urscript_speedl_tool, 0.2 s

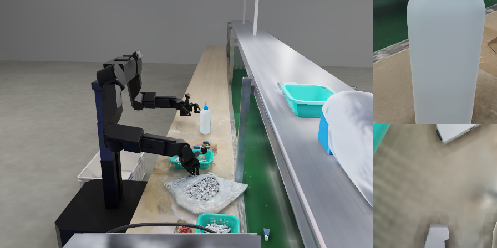R 41 771 1410, 36 92 18, 43 1 -90, 31. L 58 682 2085, 65 14 -74, -75 -1 -66, 96. Camera 788, 0 34 94, 100 0 0

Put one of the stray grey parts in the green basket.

speedl(in_tool([0.000, 0.000, 0.000, 0.00, 0.00, 0.00]), a=5) # right
rq_move(181) # right
speedl(in_tool([0.000, 0.000, 0.000, 0.00, 0.00, 0.00]), a=5) # left
rq_move(10) # left
